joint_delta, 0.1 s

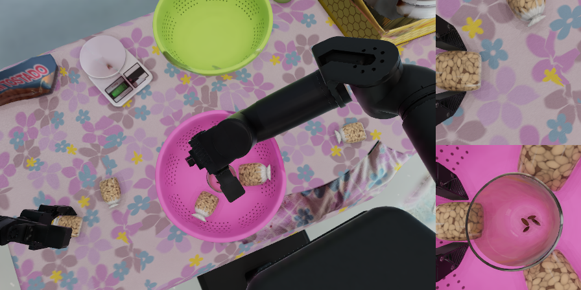R joints 108 -168 -64 -88 42 -5 59, 348 38 32, 21 3 -98, -18 98 0, 64. L joints 92 120 32 -63 1 -34 -26, 300 473 16, -10 -15 -98, -85 53 0, 59. Camera 196 57 951, 17 -7 -98, -38 -92 0

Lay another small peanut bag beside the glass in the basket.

R501503500496503507501508 L501500500501500499500484
